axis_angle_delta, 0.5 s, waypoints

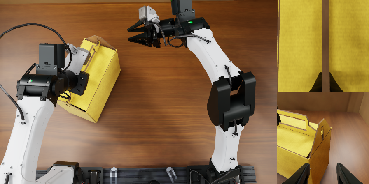R 452 40 234, -2 97 -26, 100 2 1, 33. L 313 206 206, 44 -17 -88, -39 -92 -1, 6. Camera 28 21 917, 31 0 -95, -1 -100 0

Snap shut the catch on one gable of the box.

right position: 0.0 6.5 -1.6; rotation: -0.30 0.91 -0.29 1.5; gripper: 0.7
left position: 0.0 0.1 -0.2; rotation: -0.12 -0.92 0.38 0.6; gripper: 0.0
